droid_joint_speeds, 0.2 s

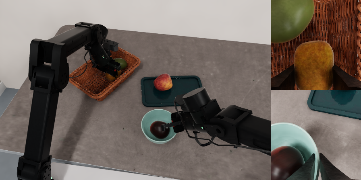R joints 44 72 41 -21 2 18, 245 -83 108, 46 40 -80, 46 -87 -17, 6. L joints -8 136 116 -60 18 22, 484 185 43, 9 -33 -94, -52 -82 23, 44. Camera -135 -2 722, 62 8 -78, 13 -99 0

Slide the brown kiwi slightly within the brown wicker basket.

[0.00, 0.00, 0.00, 0.00, 0.00, 0.00, 1.00, -0.02, 0.00, -0.04, 0.13, -0.03, -0.11, 1.00]
